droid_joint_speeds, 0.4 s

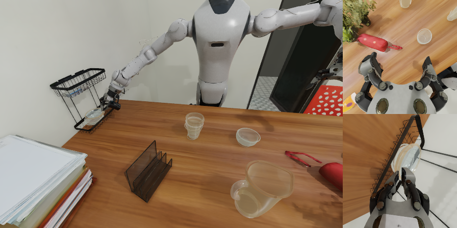R joints -85 -32 91 -78 -92 -25 39, 423 -670 84, 50 -47 -73, 49 -53 69, 7. L joints 60 9 -59 -104 -2 -24 -39, 435 413 302, 52 -33 -79, -54 -84 0, 113. Camera 1023 -32 565, -78 -22 -58, -25 97 -4

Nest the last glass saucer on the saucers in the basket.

[0.01, 0.00, -0.01, 0.03, -0.01, 0.00, -0.03, 1.00, 0.00, 0.00, 0.00, 0.00, 0.00, 0.00, 0.00, 0.06]
